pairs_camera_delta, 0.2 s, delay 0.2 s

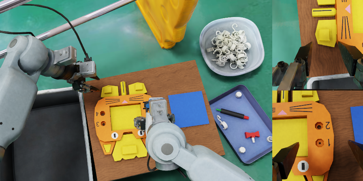R 53 85 1014, -5 -12 99, 99 -10 4, 79. L -129 -20 1044, 50 25 83, 11 93 -34, 41. Camera 1193, 0 -35 -94

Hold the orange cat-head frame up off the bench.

R: position x=-5 y=-4 z=+28 rotation rx=+0.1 ry=+0.1 rz=+0.0 grip=-1 | L: position x=+0 y=+0 z=+0 rotation rx=-0.1 ry=+0.0 rz=+0.0 grip=-1
